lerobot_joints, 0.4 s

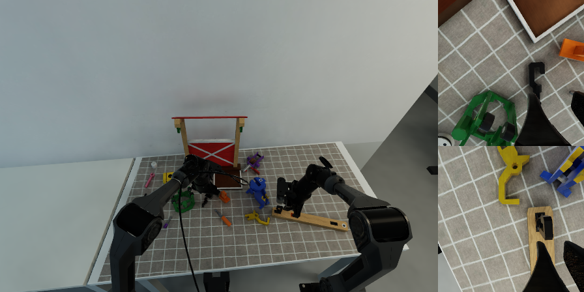R joints 4 95 -56 18 53 -80, 292 -243 80, 7 24 -97, 97 -26 0, 18. L joints -31 115 -92 -1 63 -1, 371 70 76, 11 -10 -99, -58 -82 2, 40. Camera -101 43 889, 67 -4 -75, -6 -100 0
{"right_j1.pos": 4.3, "right_j2.pos": 95.4, "right_j3.pos": -56.3, "right_j4.pos": 18.2, "right_j5.pos": 52.7, "right_j6.pos": -80.1, "right_grip.pos": 18, "left_j1.pos": -30.9, "left_j2.pos": 115.0, "left_j3.pos": -92.2, "left_j4.pos": -1.2, "left_j5.pos": 62.8, "left_j6.pos": -1.1, "left_grip.pos": 40}

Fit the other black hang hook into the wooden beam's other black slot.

{"right_j1.pos": 4.3, "right_j2.pos": 94.5, "right_j3.pos": -56.6, "right_j4.pos": 19.1, "right_j5.pos": 53.6, "right_j6.pos": -79.7, "right_grip.pos": 17, "left_j1.pos": -31.3, "left_j2.pos": 116.8, "left_j3.pos": -91.9, "left_j4.pos": -0.1, "left_j5.pos": 60.3, "left_j6.pos": -2.4, "left_grip.pos": 40}
